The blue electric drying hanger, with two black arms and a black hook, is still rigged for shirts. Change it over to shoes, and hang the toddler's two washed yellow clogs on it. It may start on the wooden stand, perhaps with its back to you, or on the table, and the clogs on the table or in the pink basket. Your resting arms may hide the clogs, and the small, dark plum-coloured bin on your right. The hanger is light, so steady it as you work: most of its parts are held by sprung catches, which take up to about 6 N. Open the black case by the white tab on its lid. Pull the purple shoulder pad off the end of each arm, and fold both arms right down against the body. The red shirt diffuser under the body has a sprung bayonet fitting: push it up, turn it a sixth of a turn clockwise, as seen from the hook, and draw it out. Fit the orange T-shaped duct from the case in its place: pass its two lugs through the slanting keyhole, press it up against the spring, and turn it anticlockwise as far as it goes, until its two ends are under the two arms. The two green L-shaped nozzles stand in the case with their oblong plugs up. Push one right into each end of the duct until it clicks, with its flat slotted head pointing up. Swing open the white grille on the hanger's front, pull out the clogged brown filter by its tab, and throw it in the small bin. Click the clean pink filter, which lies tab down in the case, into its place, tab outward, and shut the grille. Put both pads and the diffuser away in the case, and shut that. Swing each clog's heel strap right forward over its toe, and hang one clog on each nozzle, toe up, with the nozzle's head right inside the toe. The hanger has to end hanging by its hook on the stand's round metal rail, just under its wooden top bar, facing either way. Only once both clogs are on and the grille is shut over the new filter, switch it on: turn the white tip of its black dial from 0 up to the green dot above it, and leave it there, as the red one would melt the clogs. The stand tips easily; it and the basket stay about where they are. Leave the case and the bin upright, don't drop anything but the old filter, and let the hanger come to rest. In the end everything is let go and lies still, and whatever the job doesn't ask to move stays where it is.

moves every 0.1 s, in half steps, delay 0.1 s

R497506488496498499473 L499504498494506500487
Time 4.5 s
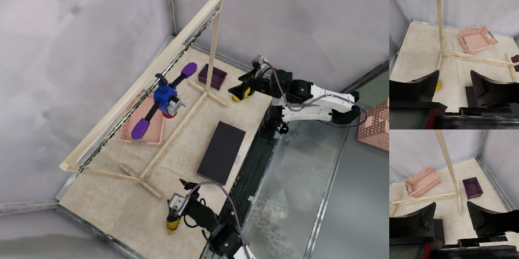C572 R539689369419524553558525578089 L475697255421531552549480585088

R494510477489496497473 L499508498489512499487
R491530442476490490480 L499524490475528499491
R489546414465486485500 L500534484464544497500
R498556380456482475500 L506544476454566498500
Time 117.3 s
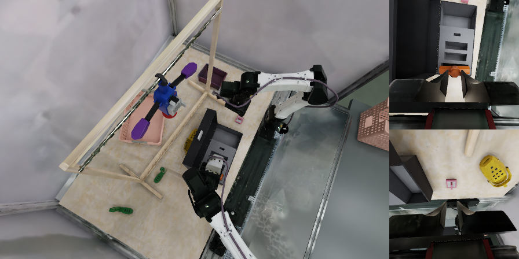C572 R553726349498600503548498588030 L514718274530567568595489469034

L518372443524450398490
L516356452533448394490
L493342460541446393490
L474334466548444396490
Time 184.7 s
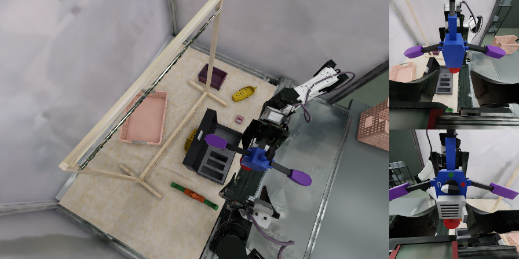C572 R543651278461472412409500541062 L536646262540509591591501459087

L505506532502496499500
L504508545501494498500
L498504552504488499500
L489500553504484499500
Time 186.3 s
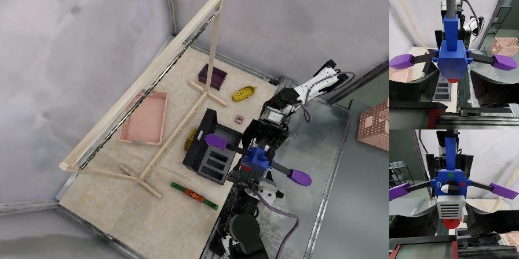C572 R543651278461472412409500541062 L541649273540509591591498460087

L495490505507498502500
L495490505505498503500
L493490506505496503500
L493490506505496503500
L493490506505496503500
L495490505505498503500
L495490505505498503500
L495490505505498503500
L495490505505498503500
L495490505505498503500
L495490505505498503500
L495490505505498503500
L495490505505498503500
L495490505505498503500
L497490503
L498492501
L500492500
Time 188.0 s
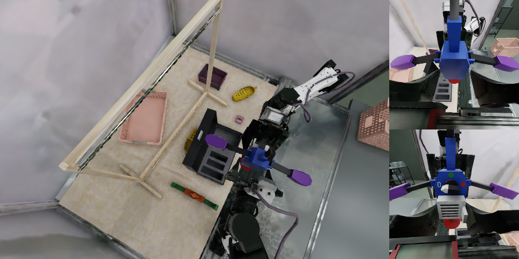C572 R543651278461472412408500540062 L540648274540509591592499460087

L499494498
L501494498
L501496498
L501496498
L501494498
L501496498
L501496498
L501496498
L501496498
L501496498
L501496498502500499460
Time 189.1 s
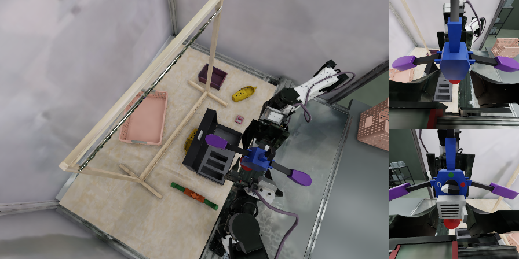C572 R543651278461472412408500540062 L540648274539508592592500461087

L501496498502500499460
L501496498502500499460
L501498498502500499460
L501498498502500499460
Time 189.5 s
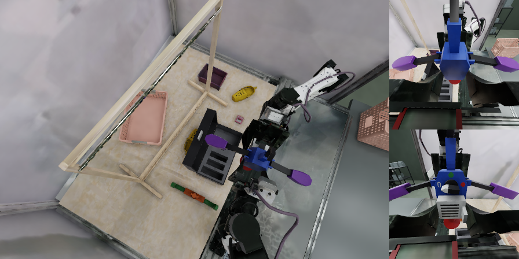C572 R543651278461472412409500540062 L540648274539508592592500461062

L501498498502500499460
hold
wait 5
R500500500500500500527
R500500500500500500527
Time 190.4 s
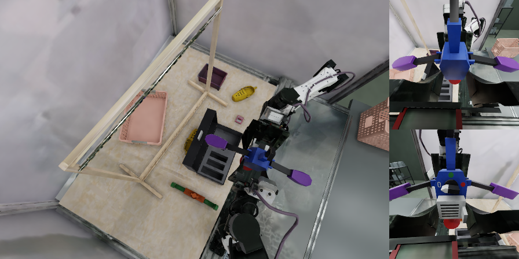C572 R543651278461472412409500540062 L540648274539508592592500461062

R500500500500500500526
R498516499504500493500 L500490500
R493528496507500488500 L502482499507500502490
R493530496509500487500 L502480499507502502490
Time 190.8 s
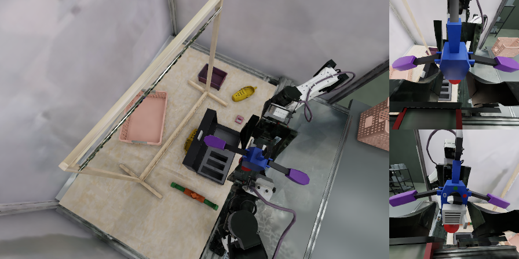C572 R544647279463467413409496540088 L540651274539511592592498461062

R493530496509500487500 L502480499507502502490
R499540511508500485500 L501480498507502502490
R507548525510498485500 L501478498507502502490
R516554550514498482500 L501478496509502502490
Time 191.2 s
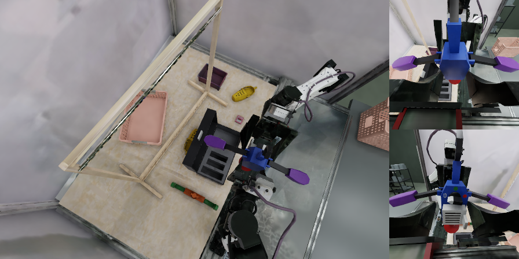C572 R545647280463466413409495540088 L540651274539511592592498461062

R518560568519498478500 L501478496509502502490
R508550566529496471500 L503476495509502502490
R499540556539494467500 L503478497507502502490
R491538544541490460500 L504480499507502502490
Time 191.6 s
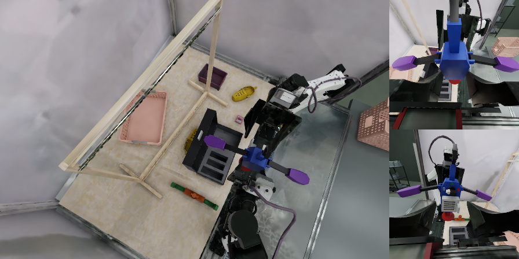C572 R548645293460470413411491544088 L540651274539511592592498461062

R495534536539490460500 L503478497509502502490
R496554524533490460500 L501478496509502502490
R497562519528490459500 L501478498509502502490
R498560517524492460500 L502480499507502502490
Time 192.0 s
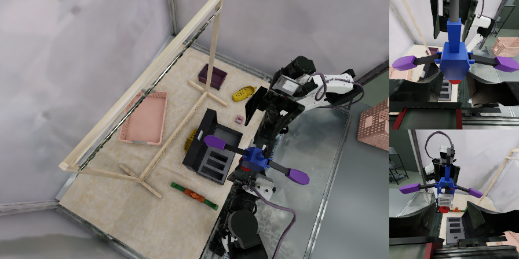C572 R547642299459485410410490542088 L540651274539511592592498461062

R495552520522494465500 L504478499507502502490
R500544515516494469500 L501478498507502502490
R502542514513494472500 L501478496509502502490
R502540514513494472500 L501476496509502502490
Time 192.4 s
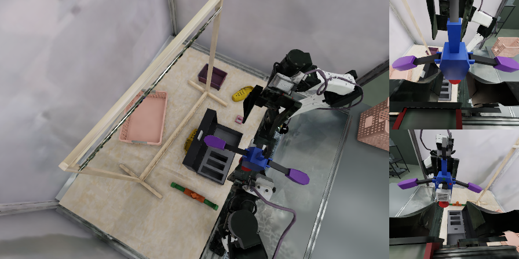C572 R546642301459494409409492542088 L540651274539511592592498461062

R499538513512496474500 L503476495509502502490
R501536510510496475500 L503478497509502502490
R504538507508496475500 L503478497509502502490
R504536505506496478500 L503478497509502502490
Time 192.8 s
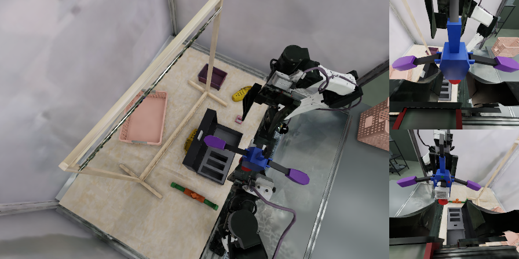C572 R545642303459499409409493541088 L540651274539511592592497461062

R503534503502496479500 L502478499507502502490
R502534501502496479500 L502478499509502502490
R502532501501496479500 L501478498509502502490
R501534502501498479500 L501476496509502502490
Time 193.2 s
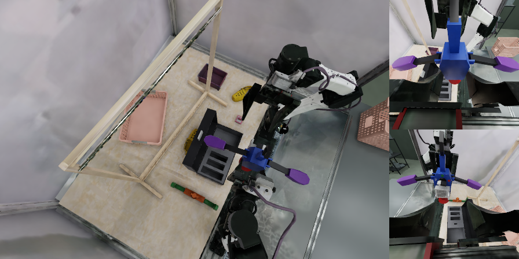C572 R545643304459501409409493541088 L540651274539511592592497461062

R500534500501498479500 L501478498509502502490
R500534500501498479500 L502478499509502502490
R500534500501498479500 L503478497509502502490
R500534500501498479500 L504478499509502502490
R500534500501498479500 L502478499507502502490
R500534500501498479500 L500478500509502502490
R500534500501498481500 L499478498509502502490
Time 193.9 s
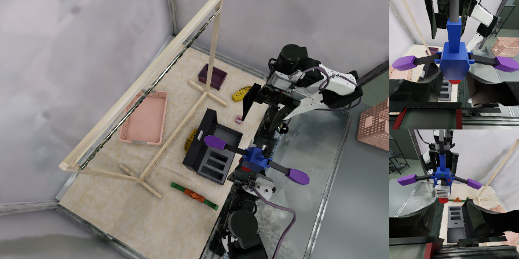C572 R545643304459501409409495541088 L540651274539511592592497461062

R498530501502498483500 L501476496509502504490
R500524500501500487500 L503478497509502502490
R502518501501500489500 L504478499509502502490
R502516501500500492500 L503478497509502502490
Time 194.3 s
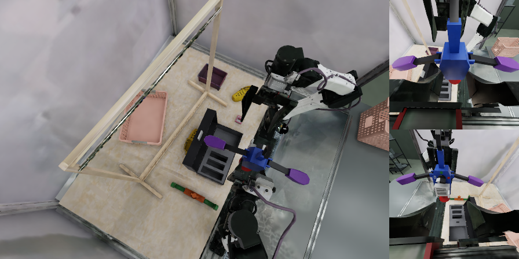C572 R545645304459503409409498541088 L540651274539511592592497461062

R502514501500500492500 L502478499509502502490
R502514501500500492500 L500478500509502502490
R502514501500500492500 L500478500509502502490
R502514501500500492500 L501478498509502502490
R502512501500500492500 L503478497509502502490
R502512501500500492500 L503478497509502502490
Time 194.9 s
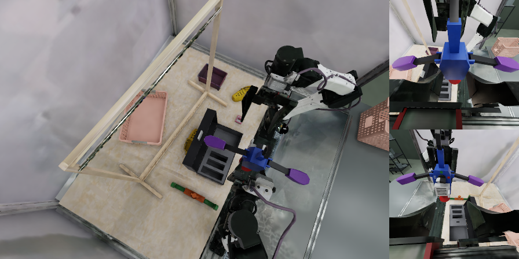C572 R545646304459503409409498541088 L540651274539511592592497461062

R502512499500500494500 L502478499509502502490
R502510499 L502478499509502502490
R502510499 L502478499509502502490
R502510499 L502478499509502502490
R502510499 L500478500509502502490
R502510499 L500478500509502504490
R502510499 L502478499509502504490
R502508499 L503478497509502504490
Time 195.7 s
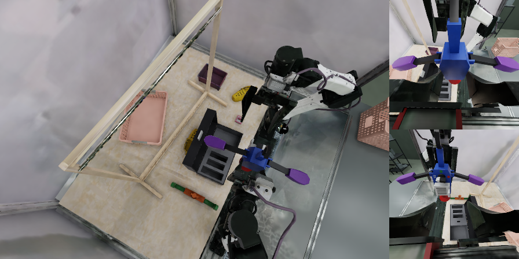C572 R545646304459504409409500541088 L540651274539511592592497461062

R502506499 L503478497509502504490
L501478498509502504490
L500478500509502502490
L500478500509502504490
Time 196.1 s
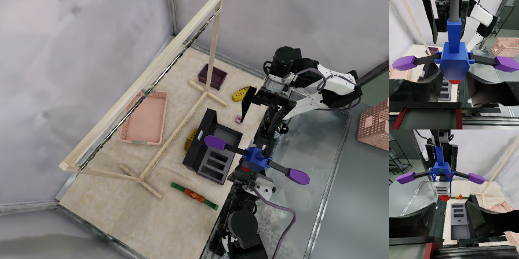C572 R545647304459505409409501541088 L540651274539511592592497461062

L504478499509502504490
L503478497509502504490
L503478497509502504490
L500478500509502502490
L500478500509502504490
L502478499509502504490
L503478497509502504490
L503478497509502504490
L501478498509502504490
L500478500509502504490
L500478500509502504490
L502478499509502504490
L503478497509502504490
L503478497509502504490
L502478499509502504490
L500478500509502504490
L500478500509502504490
L501478498509502504490
L503478497509502504490
L503478497509502504490
L502478499509502504490
L502478499509502504490
L500478500509502504490
L501478498509502504490
R482510495497500497460 L501478498509502504490
R466518489495500495460 L503478497509502504490
R445522467490500494460 L502478499509502504490
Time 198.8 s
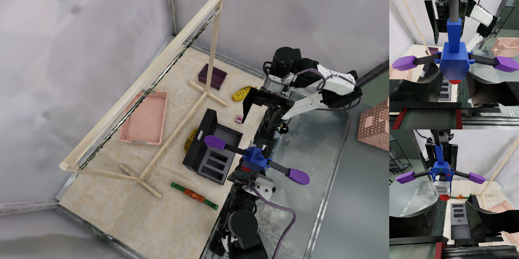C572 R545648304460505409409502541064 L540651274539511592592497461062

R434516448489500497460 L502478499509502504490
R445502457490502501460 L502478499509502502490
R471486460493506506469 L502478499509502504490
R496472464494510510491 L501478498509502504490
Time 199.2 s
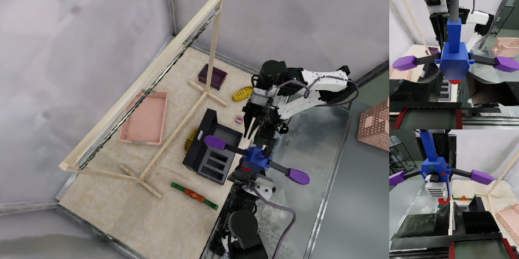C572 R538654296463504407407508537000 L540651274539511592592497461062

R524474465496510507500 L502478499509502504490
R545480467495508505500 L502478499509502504490
R549482491497510503500 L502478499509502504490
R558486501496506499500 L496480501507498504490
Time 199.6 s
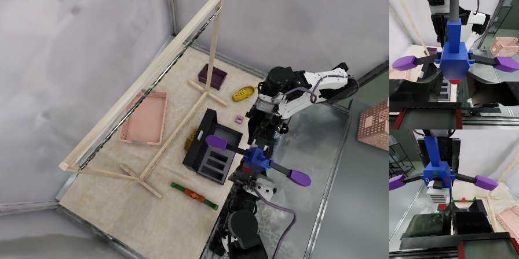C572 R543653291460503409409504540000 L542651273542510590591497458062

R567486509 L490480503507494504490
R570492514 L488480503507494504490
R557494518497496497500 L486480504507492504490
R539496521497492497500 L486480504507492504490
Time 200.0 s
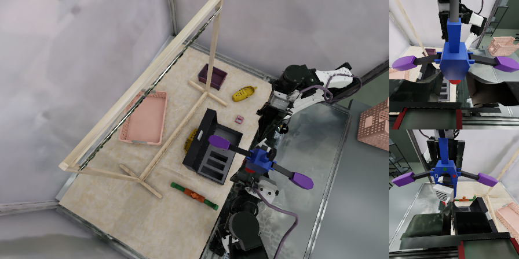C572 R552651294457501410410503543000 L542650273543510590590497457062

R492494523498492499500 L486480504507492504490
R453492525499492498500 L486480504507492504490
R449490518498492501500 L490480503507496504490
R448484483499492502500 L494478500509498504490
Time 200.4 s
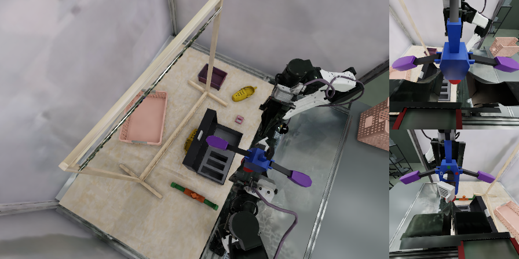C572 R550651298457502410410505543000 L541651274540510591591497460062

R460474453496494507500 L496478499509498504490
R497468443497496511500 L498478499509500504490
R517470448497502511500 L498478499509500504490
R535470468494508510500 L498478499509500504490
